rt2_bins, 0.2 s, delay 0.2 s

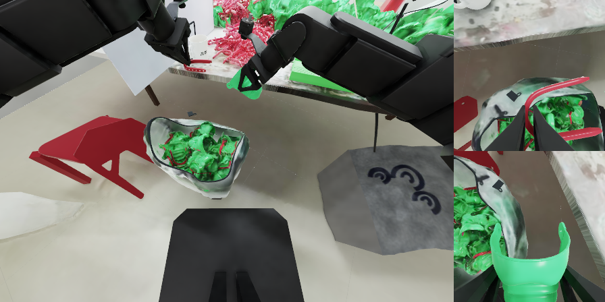R 604 -41 57, 33 47 -82, 81 -59 0, 60. L 644 142 99, 38 -26 -89, -44 -90 7, 8. Base. Camera 222 24 290, 51 -1 -86, 0 -100 1

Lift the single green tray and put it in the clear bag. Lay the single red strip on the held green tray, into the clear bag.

0 118 139 128 130 126 129 206 117 132 129 130 129 123 255 128 128 129
